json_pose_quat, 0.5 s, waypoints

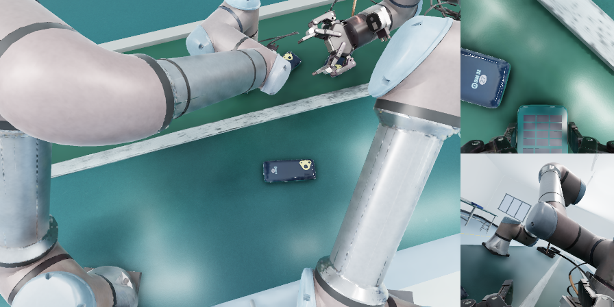R 573 -125 188, -57 82 0, 72 51 47, 77. L 626 35 3, 0 0 -100, -89 47 0, 63. Camera 77 -2 765, 38 6 -92, 9 -100 -3
{"right": {"position": [0.573, -0.125, 0.188], "rotation": [0.529, -0.164, -0.689, -0.468], "gripper": 0.077}, "left": {"position": [0.626, 0.035, 0.003], "rotation": [0.001, 0.517, -0.856, -0.001], "gripper": 0.063}}

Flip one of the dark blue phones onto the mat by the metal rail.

{"left": {"position": [0.625, 0.034, 0.042], "rotation": [0.000, 0.517, -0.856, 0.008], "gripper": 0.040}}
